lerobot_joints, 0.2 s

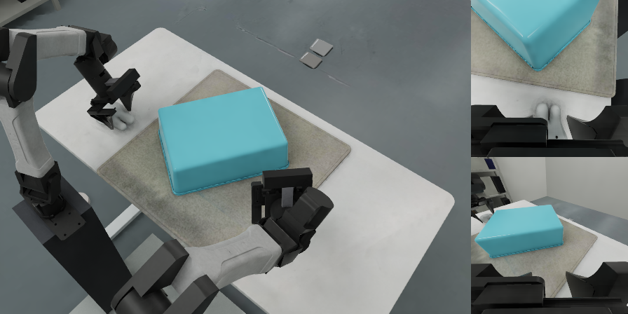R joints -5 82 42 -1 -47 -31, 351 -172 97, 58 68 -44, 76 -65 -1, 74. L joints 26 102 68 -62 29 103, 284 340 30, 12 -48 -87, -97 -25 0, 74. Camera -45 -425 932, 41 40 -82, 69 -72 0
{"right_j1.pos": -5.1, "right_j2.pos": 81.6, "right_j3.pos": 42.4, "right_j4.pos": -0.7, "right_j5.pos": -47.4, "right_j6.pos": -30.8, "right_grip.pos": 100, "left_j1.pos": 25.8, "left_j2.pos": 102.4, "left_j3.pos": 67.8, "left_j4.pos": -62.1, "left_j5.pos": 28.7, "left_j6.pos": 103.5, "left_grip.pos": 100}

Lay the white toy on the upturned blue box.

{"right_j1.pos": -5.1, "right_j2.pos": 81.6, "right_j3.pos": 42.4, "right_j4.pos": -0.7, "right_j5.pos": -47.4, "right_j6.pos": -30.8, "right_grip.pos": 100, "left_j1.pos": 25.0, "left_j2.pos": 103.4, "left_j3.pos": 66.2, "left_j4.pos": -59.2, "left_j5.pos": 29.1, "left_j6.pos": 102.0, "left_grip.pos": 100}
